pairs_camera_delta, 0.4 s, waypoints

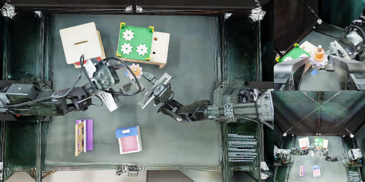R -9 -62 670, -75 -66 3, -66 75 -5, 17. L -26 -52 567, 75 -39 54, 49 87 -5, 46. Camera 884, 2 -6 -100

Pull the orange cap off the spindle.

R: grip=-17 | L: position x=+20 y=-10 z=+14 rotation rx=-0.1 ry=-0.3 rz=+0.2
